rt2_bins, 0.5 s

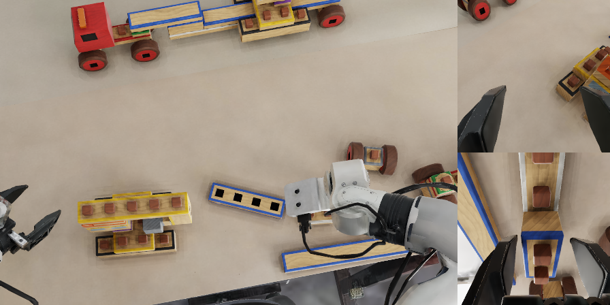R 251 -198 46, -2 -25 -97, 100 -3 -1, 47. L 287 281 120, 65 -56 -51, -65 -76 0, 62. Camera 70 17 929, 31 -3 -95, -10 -100 0

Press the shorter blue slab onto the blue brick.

0 129 132 151 128 128 128 105 128 128 128 128 128 128 60
